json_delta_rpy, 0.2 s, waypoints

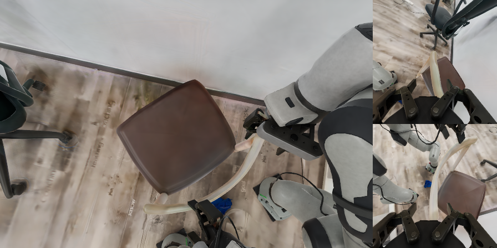R 287 -155 695, -19 34 -92, 83 56 4, 87. L 217 102 694, 58 29 -76, 79 -45 43, 87. Camera 330 50 1295, 17 -9 -98, -48 -88 0

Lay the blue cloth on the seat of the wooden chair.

{"right": {"position": {"x": 23.8, "y": -21.9, "z": 24.6}, "rotation": {"roll": 1.3, "pitch": 0.2, "yaw": 4.0}}, "left": {"position": {"x": -81.7, "y": 4.1, "z": -13.0}, "rotation": {"roll": 10.3, "pitch": 2.2, "yaw": -6.8}}}
